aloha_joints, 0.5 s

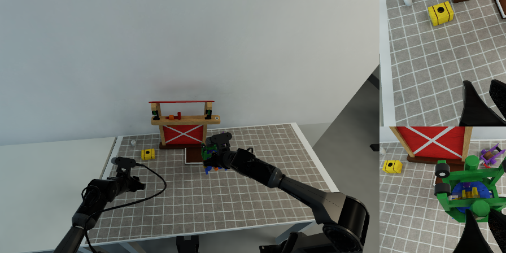R joints 49 83 -68 -28 48 51, 315 -88 233, 61 12 -79, 19 -98 1, 18. L joints -10 60 -44 -2 46 -1, 267 248 165, 51 -14 -85, -25 -97 1, 26. Camera -101 43 889, 67 -4 -75, -6 -100 0
[-0.183, 1.052, -0.772, -0.037, 0.806, -0.017, 0.26, 0.848, 1.444, -1.186, -0.496, 0.845, 0.890, 0.18]

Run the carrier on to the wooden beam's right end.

[-0.183, 1.052, -0.772, -0.037, 0.806, -0.017, 0.25, 0.434, 1.429, -1.335, -0.336, 0.811, 0.576, 0.00]
